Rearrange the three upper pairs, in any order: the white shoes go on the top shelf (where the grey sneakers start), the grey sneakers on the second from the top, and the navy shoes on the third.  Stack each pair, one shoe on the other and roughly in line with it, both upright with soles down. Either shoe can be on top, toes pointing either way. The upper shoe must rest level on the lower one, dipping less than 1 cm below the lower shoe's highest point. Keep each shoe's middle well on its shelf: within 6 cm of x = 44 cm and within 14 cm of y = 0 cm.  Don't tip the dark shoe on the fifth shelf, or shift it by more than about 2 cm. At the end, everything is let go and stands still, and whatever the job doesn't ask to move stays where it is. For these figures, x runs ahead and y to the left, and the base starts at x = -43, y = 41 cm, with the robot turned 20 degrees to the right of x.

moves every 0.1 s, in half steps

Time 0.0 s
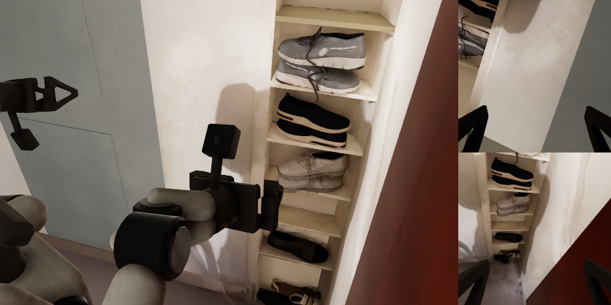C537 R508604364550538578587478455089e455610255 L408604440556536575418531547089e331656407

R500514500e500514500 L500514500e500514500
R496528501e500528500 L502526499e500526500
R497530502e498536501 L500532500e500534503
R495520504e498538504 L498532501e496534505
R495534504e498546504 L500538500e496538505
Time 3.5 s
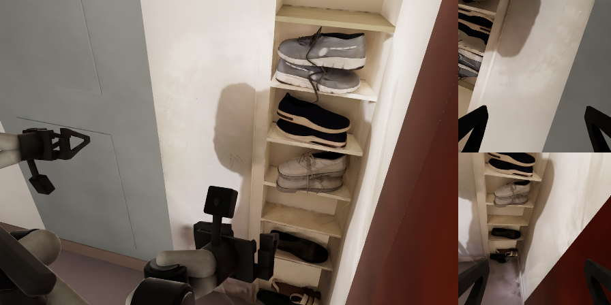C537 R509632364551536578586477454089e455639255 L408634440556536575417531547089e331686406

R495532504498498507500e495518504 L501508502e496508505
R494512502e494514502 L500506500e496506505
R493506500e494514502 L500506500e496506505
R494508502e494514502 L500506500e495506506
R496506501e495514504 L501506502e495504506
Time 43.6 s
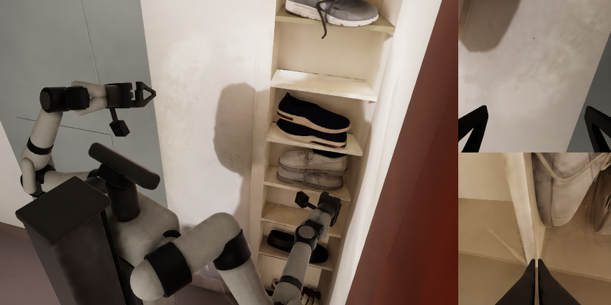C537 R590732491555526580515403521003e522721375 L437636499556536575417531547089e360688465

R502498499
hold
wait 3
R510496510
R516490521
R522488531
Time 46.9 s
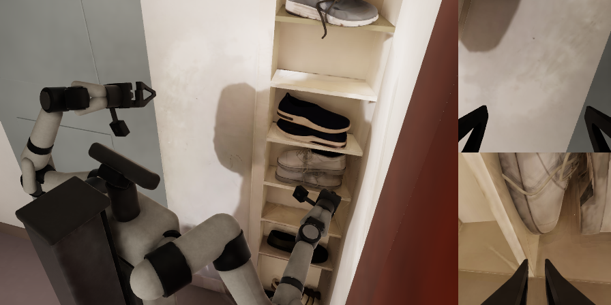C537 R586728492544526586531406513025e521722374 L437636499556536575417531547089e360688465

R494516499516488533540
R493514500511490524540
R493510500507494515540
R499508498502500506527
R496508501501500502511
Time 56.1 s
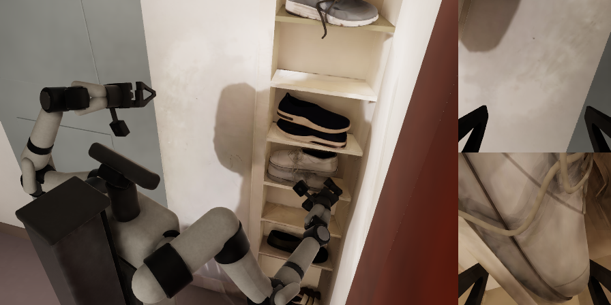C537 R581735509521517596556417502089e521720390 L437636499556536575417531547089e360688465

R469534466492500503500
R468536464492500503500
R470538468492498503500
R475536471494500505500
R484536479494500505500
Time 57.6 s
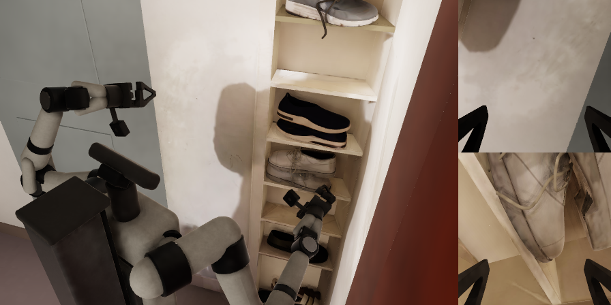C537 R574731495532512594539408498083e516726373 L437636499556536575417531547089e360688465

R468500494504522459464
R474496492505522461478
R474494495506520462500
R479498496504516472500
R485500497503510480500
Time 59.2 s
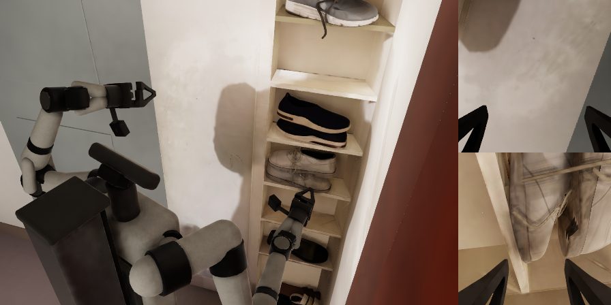C537 R567729494549494587505401490052e510730373 L437636499556536575417531547089e360688465

R507502500499496508537
R514502502497494515537
R527504499494486528523
R533506500491482537505
R542502498490480540500
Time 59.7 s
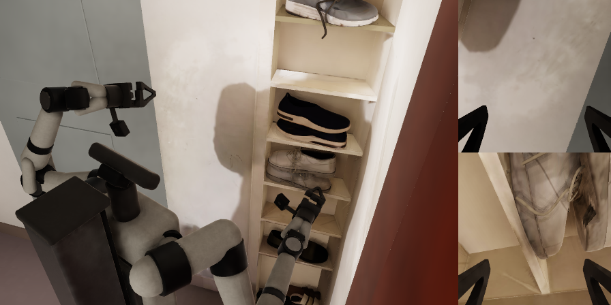C537 R572732494540509591529404496088e513728372 L437636499556536575417531547089e360688465

R538498504490478543500
R538502501490478543500
R537498502492480539500
R528496501494484528500
R520494500496490518500
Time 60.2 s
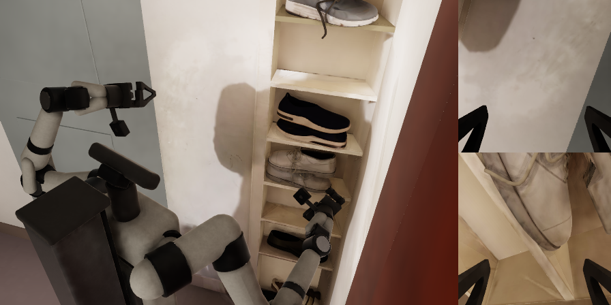C537 R580734494521526594558419510088e520723375 L437636499556536575417531547089e360688465

R508492501499494508500
R504494499
R503496513
R504500528
R503500543
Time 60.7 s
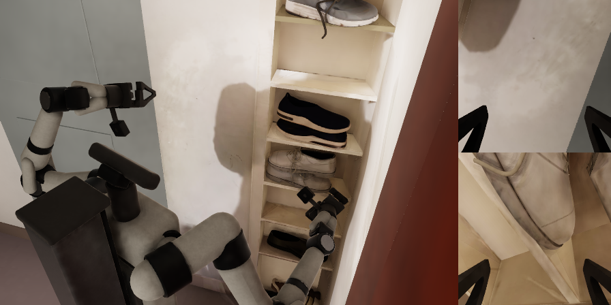C537 R581735497519528594560421511088e521721378 L437636499556536575417531547089e360688465

R501498550
R507498545
R509498544
R506496544
R503496540
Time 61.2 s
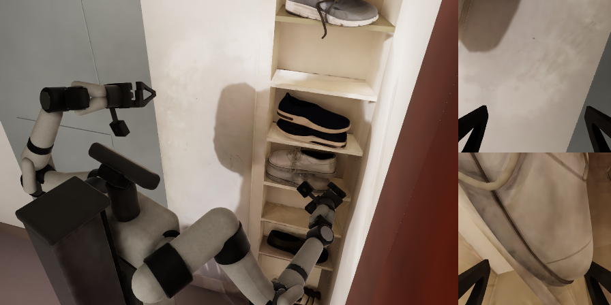C537 R583738507519528594560421511088e523719388 L437636499556536575417531547089e360688465

R500498526
R499506511
R498514504
R498518501
R497512500
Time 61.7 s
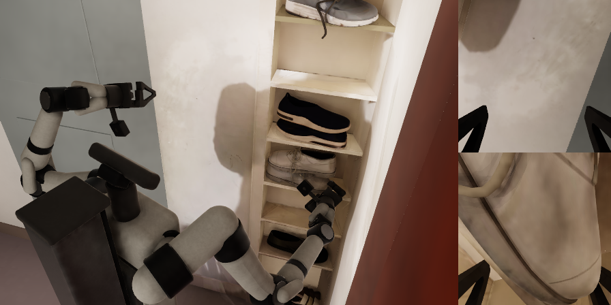C537 R584739509519526595559420510088e523718392 L437636499556536575417531547089e360688465

R496508501
R487508490
R479510479
R468514469
R468520464
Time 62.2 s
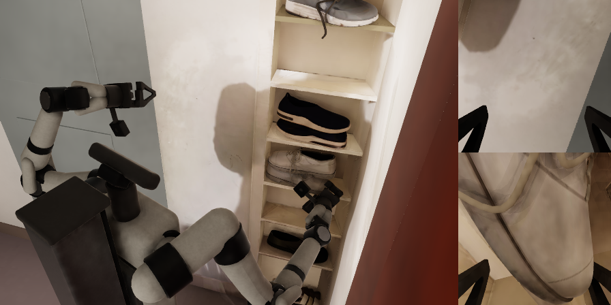C537 R580737506520524595558419508089e521720387 L437636499556536575417531547089e360688465

R462524464496498505500
R459526466496496505500
R458528469496496505500
R461528472494496505500
R469530483494496505500
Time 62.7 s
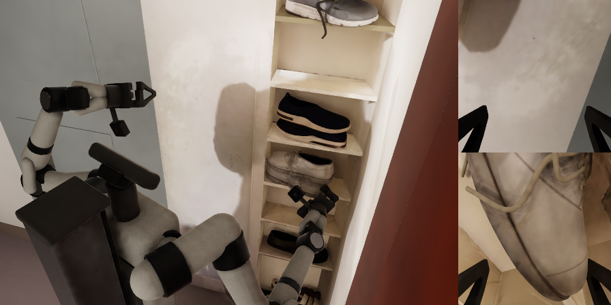C537 R576735500522523595557418507090e519724378 L437636499556536575417531547089e360688465

R477534493495494506500
R487522493495494506500
R495512486495494506500
R496504475494494505500
R502498466
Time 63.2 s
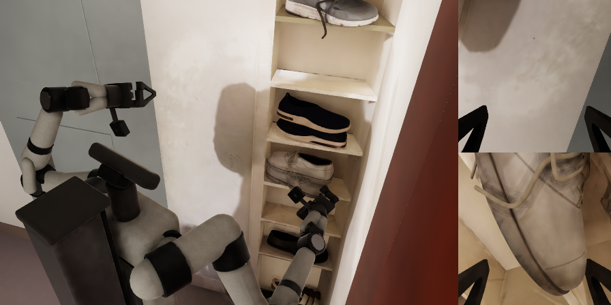C537 R574735497519525595559420510090e518724375 L437636499556536575417531547089e360688465

R498496464500504493500
R496492465503510485500
R486492478505518471500
R482498486504524462500
R475494494505524458465
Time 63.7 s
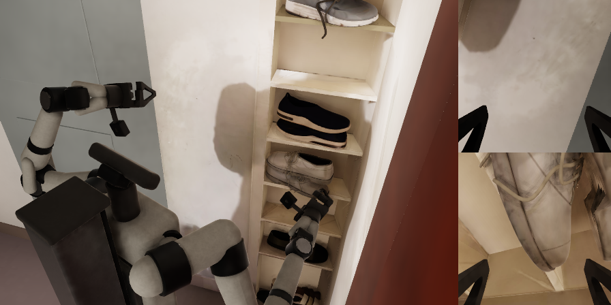C537 R572732491537516592539408500083e514727369 L437636499556536575417531547089e360688465

R481490492507524460465
R487488490508524461478
R485490491508524461500
R489496496506514478500
R497502500501504494500
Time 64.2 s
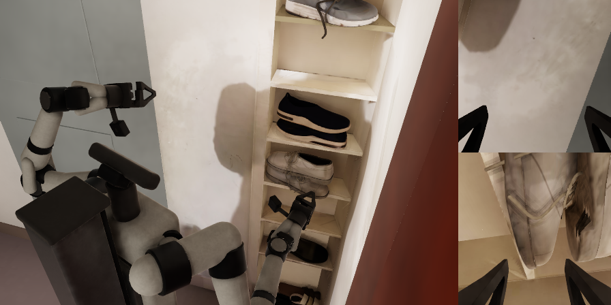C537 R568730490553498585511401491053e508731370 L437636499556536575417531547089e360688465

R506502498
R506502498
R506500498
R506500498
R504502499
hold
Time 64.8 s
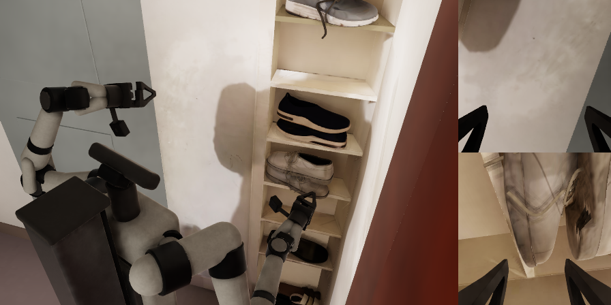C537 R568730490554498584511401491053e508731370 L437636499556536575417531547089e360688465

hold
hold
hold
R498500497502504493500
R495498496503508488500
R494498499503506490500
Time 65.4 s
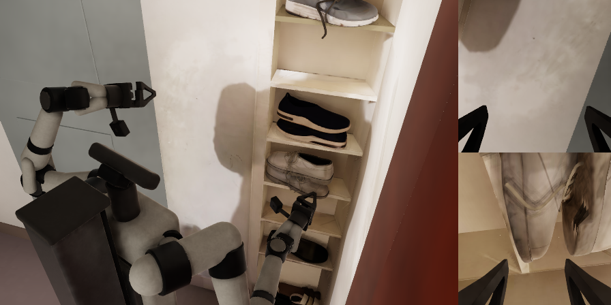C537 R569729489556495582505401490053e508731371 L437636499556536575417531547089e360688465

R491502505
hold
hold
R504496512502496499500
R511492524502494499500
R516492538
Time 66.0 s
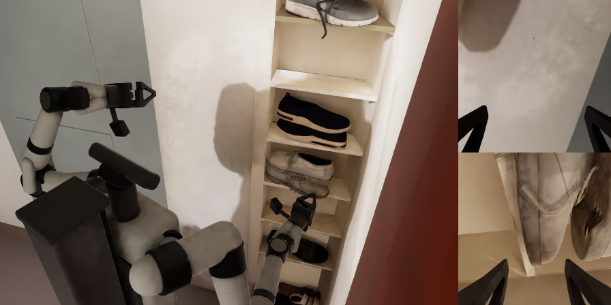C537 R570731491556496583505400492053e508731373 L437636499556536575417531547089e360688465

R517484545
R517488542
R511494540
R504494525503496500460
R495492514503496500460e494504512
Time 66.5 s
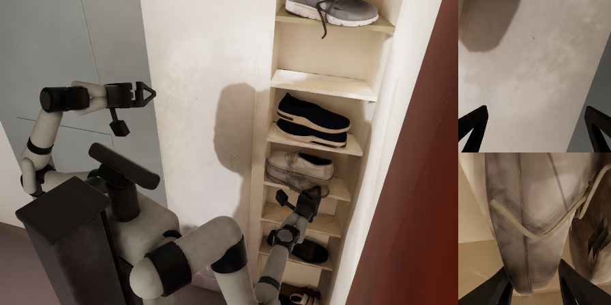C537 R575729498556494583504401490040e511729381 L437636499556536575417531547089e360688465

R492502506498496501460e491508505
R490496507500496500462
R492496506502498499462
R492496506502498499462
R496488501
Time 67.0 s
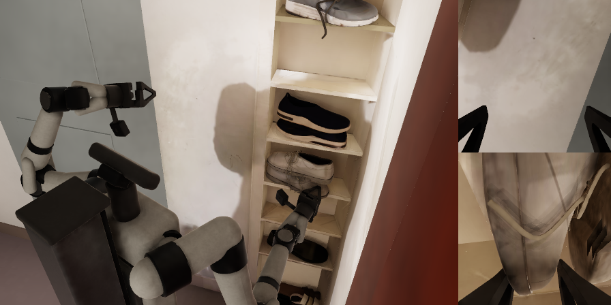C537 R575729498556494583505401490039e510730381 L437636499556536575417531547089e360688465

R499482496
R501472494
R502472493
R502474496
R502480499
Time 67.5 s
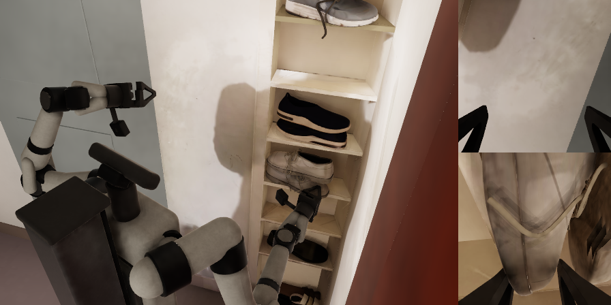C537 R574728497555496584505400492039e510730379 L437636499556536575417531547089e360688465

R502482499
R502482499
R503482500
R503482500
R503484500
R503486500
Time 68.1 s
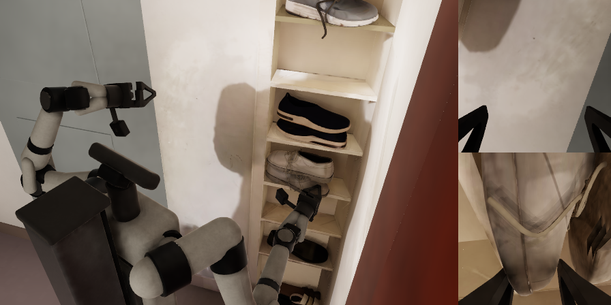C537 R574727497555496584505401491039e510730379 L437636499556536575417531547089e360688465

R503492500
R503494500
hold
hold
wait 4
R503500485500498500490
